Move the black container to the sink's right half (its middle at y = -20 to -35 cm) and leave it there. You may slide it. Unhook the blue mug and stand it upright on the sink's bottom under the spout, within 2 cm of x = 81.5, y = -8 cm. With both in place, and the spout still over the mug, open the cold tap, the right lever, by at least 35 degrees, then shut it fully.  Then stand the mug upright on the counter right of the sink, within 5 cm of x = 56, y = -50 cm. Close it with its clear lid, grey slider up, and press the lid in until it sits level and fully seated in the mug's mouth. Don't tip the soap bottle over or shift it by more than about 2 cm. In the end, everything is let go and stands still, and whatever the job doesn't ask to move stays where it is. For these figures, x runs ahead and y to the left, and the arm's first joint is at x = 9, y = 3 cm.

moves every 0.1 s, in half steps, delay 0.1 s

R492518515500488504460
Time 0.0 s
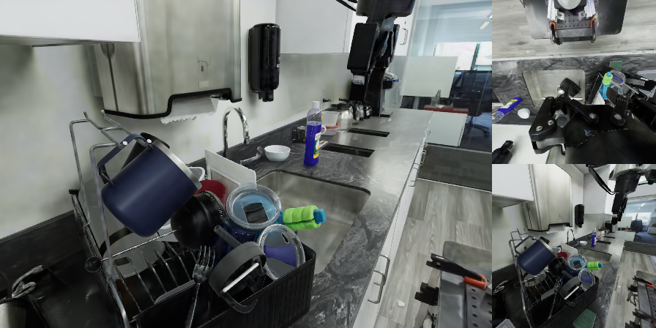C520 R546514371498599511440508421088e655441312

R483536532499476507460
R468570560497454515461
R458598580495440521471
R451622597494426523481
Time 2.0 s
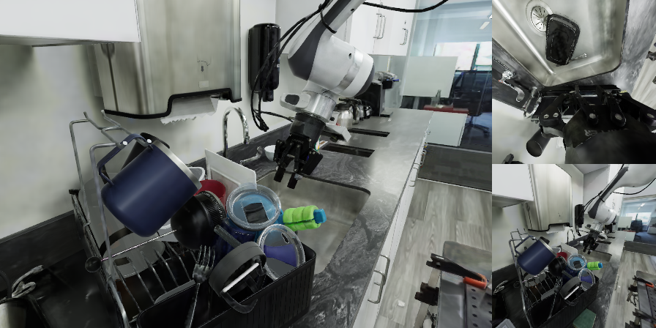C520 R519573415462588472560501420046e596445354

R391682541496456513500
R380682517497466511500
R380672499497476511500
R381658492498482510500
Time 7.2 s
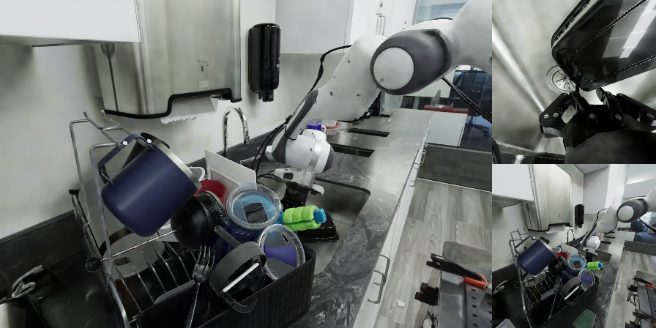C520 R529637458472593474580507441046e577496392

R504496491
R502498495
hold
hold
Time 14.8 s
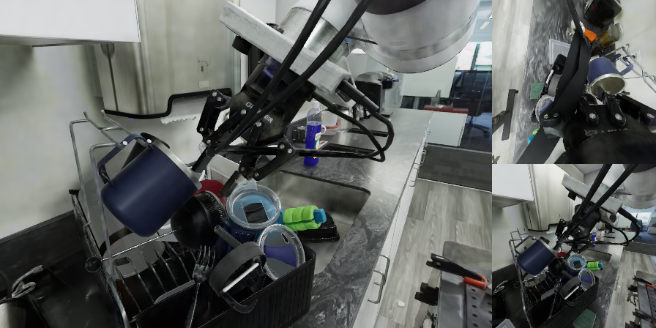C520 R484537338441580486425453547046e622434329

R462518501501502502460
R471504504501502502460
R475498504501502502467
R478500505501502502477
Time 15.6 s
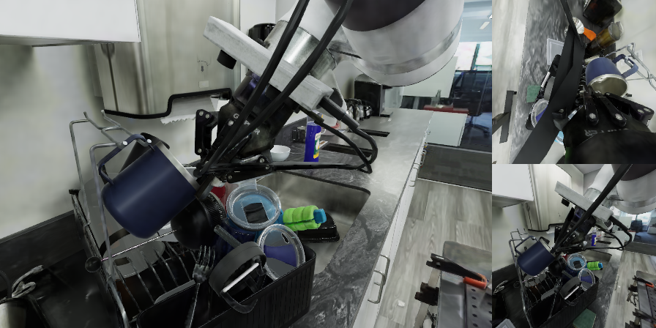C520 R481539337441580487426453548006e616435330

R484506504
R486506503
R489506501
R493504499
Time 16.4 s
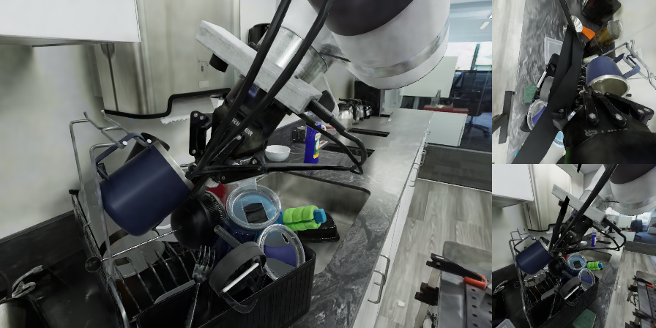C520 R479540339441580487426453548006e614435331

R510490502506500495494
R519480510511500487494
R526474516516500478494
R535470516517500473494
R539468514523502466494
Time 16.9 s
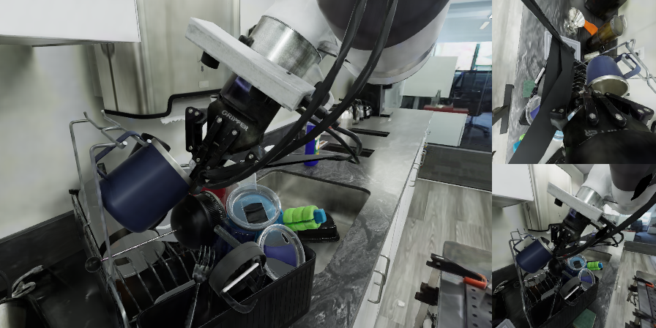C520 R479539340445583492423454544006e615435331

R537466510527504461494
R544468493525504465494
R552472478519506472494
R559478462514504479494
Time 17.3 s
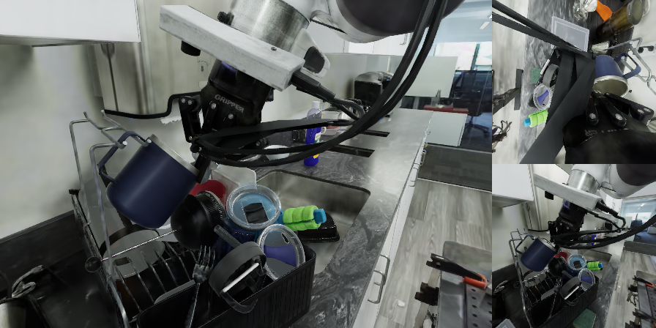C520 R481536341460592502416462539006e617435330

R567480452512504485494
R572480447511502490494
R575478445512502492494
R584470466512500492494
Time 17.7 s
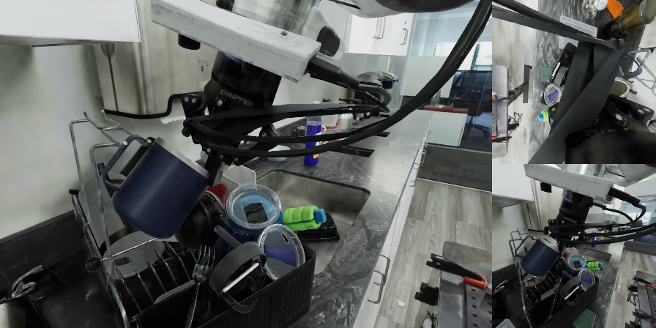C520 R486534335467594506414467538006e620435327

R592464477513496491494
R604444514516488492494
R613422552518484495494
R622402592519480497494
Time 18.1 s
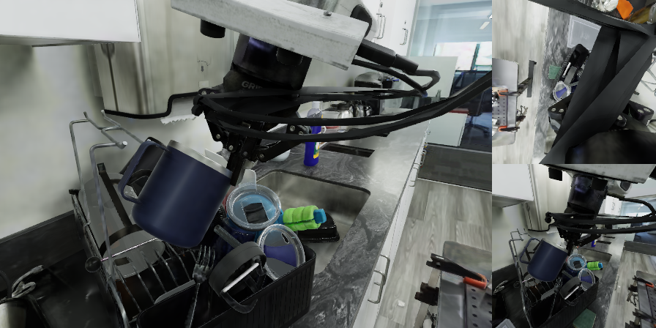C520 R494531331471595509410470533005e628434324

R628392612519478497495
R627404623519474497495
R624420627519470497495
R614450641522464495495
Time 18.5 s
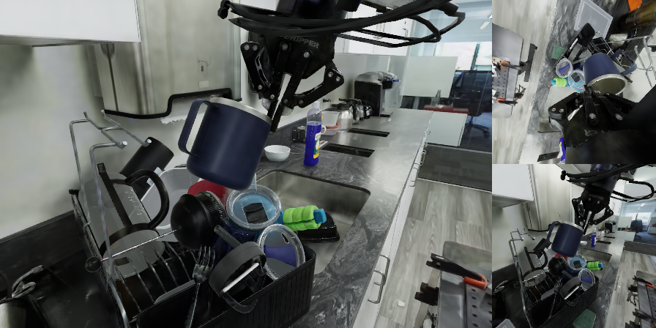C520 R507518348473595514406470518005e641436321

R606472657526460493495
R597494673528456490495
R590508681530454489495
R578514685529452491495e524504521
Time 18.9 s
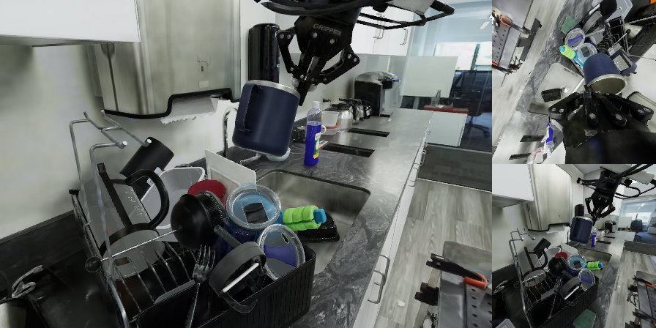C520 R519514373474594520404474495005e648437321

R570516682530450493495e515500528
R560524681530450493495
R553530675529450491495
R538550669528452492495
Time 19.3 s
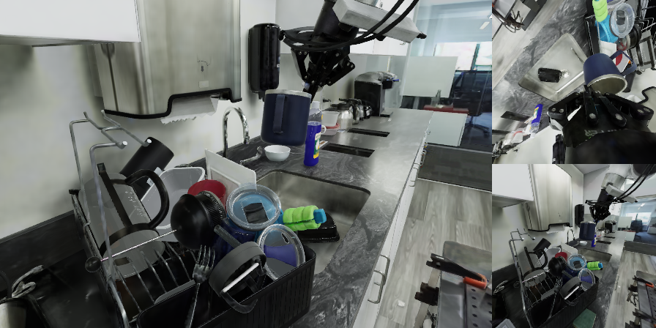C520 R528518402473592527407482468005e647436326

R525568665526456493495
R505596653521462493495
R488616642520468494495
R463634620515476494495
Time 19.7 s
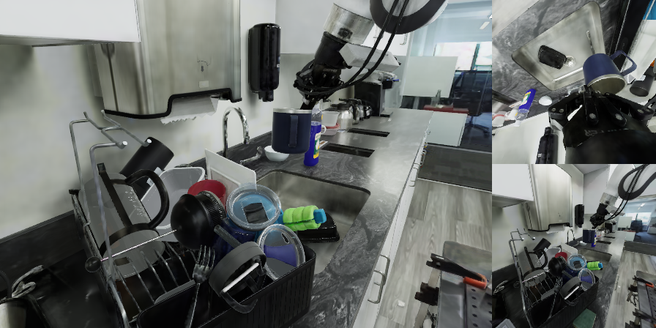C520 R533530427470590532415491447005e636435336

R445644603512482496495
R433650593508486498495
R430654591509490500495
R429654593511492499495
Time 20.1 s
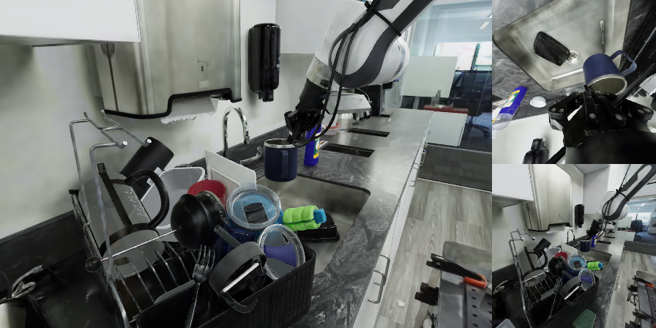C520 R527554441469590532421494440005e612438349

R432654594511492499495
R435650592509494500495
R438642593505494502495
R440632588506496503495
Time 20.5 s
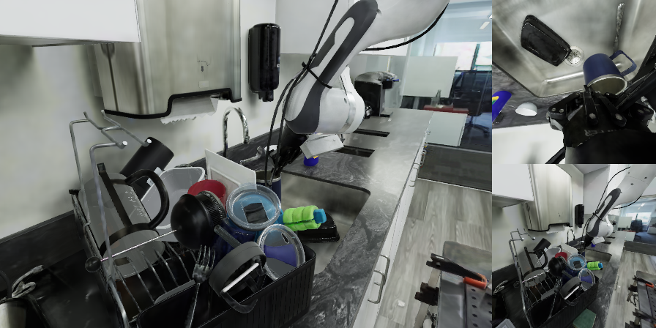C520 R518582452470589533423498436005e589452364

R437624582505498504495
R437616573505498506495
R437610564507498505495
R443590555507498505495
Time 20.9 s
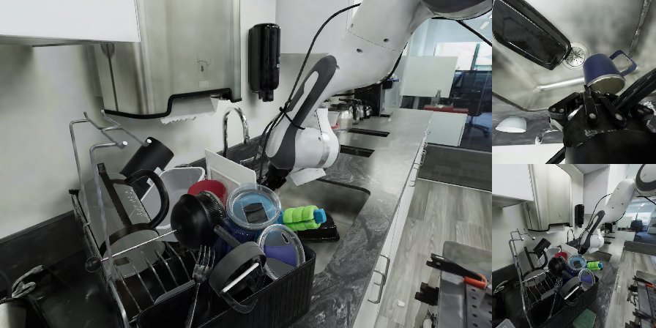C520 R511605461470590533424498435005e580471379

R451570548506498503495
R459544542506498503495
R466526538507500505495
R500500500500500500494
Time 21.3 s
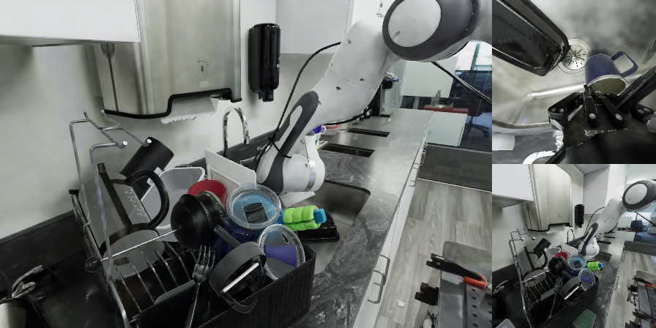C520 R506620465470589533424498435005e574485385

R500500500
R509490491
R509490491
R509492491499500498534
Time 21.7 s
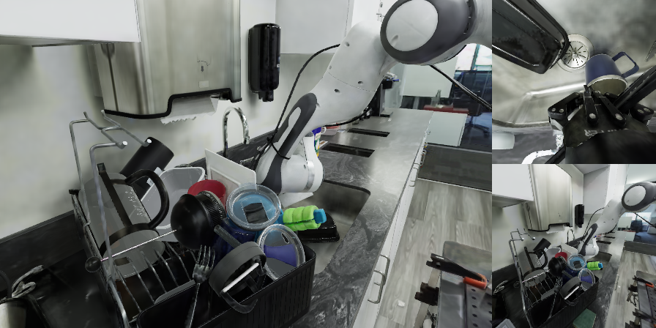C520 R505620466469589534424498435005e574487385

R509492491499500498534
R509492491499500498532
R509486495500500500523
R512456489500500500513
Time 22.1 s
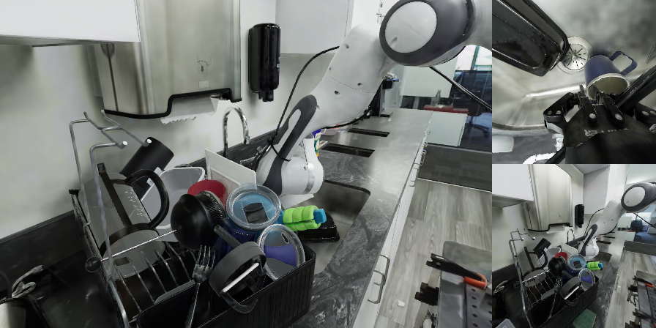C520 R506622465470589534424498435031e574487385

R519428481
R534398478504490495536
R548376475509482491537
R562372490519464481533
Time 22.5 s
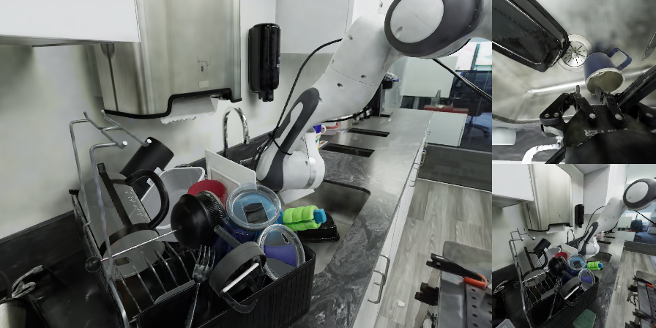C520 R506616465469588535425499434047e576482384

R573378505529448474524
R576388521535438468514
R574398534536432465505
R561402561538430465500
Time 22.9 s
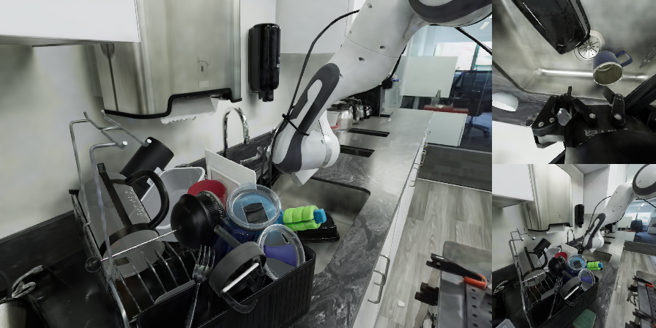C520 R512600469469586540444518419076e581471381

R550400587541430465500
R532404618537434467500
R516408643534438469500
R498416657530444471500
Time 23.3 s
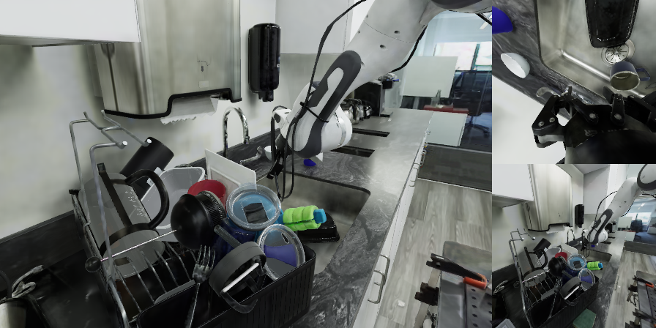C520 R519586483468583546479542412075e589467384

R489422666529446474500
R479444655525454478500
R474466642520462483500
R471500621512474489500
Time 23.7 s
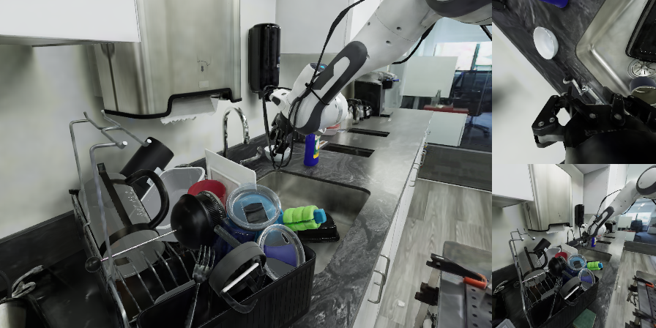C520 R519574505466580550507555417075e596471392

R466524603507484492500
R470526572504490495500
R474520545503494496500
R482508525
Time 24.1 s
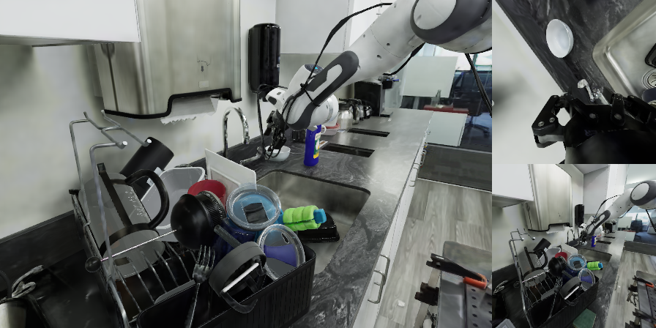C520 R517575518465579550514558420075e597481399

R489498513
R493494508
R496494505
R496496502
